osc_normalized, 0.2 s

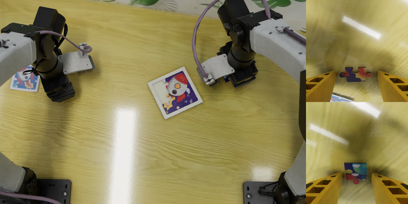R 315 -196 13, -1 -1 -100, 91 41 -1, 43. L 285 254 13, -1 0 -100, -91 -41 1, 64. Camera -6 -9 857, 27 2 -96, 1 -100 -2

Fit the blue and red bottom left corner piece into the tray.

[0.000, 0.000, 0.000, 0.000, 0.000, 0.000, 0.12, 0.001, -0.002, 0.005, -0.004, -0.001, -0.003, -0.37]
